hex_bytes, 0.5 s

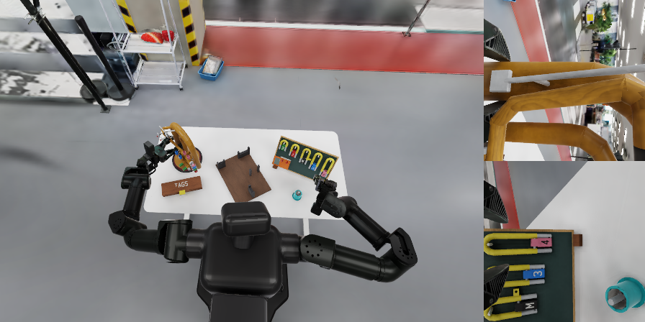R 429 1208 533, 30 73 62, -90 0 43, 55. L -358 1186 767, 61 18 77, 78 0 -62, 49. Camera 1415, -1 88 47, 100 1 0

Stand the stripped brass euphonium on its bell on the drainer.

8008008008008008006E87717FF80F800800800BE9
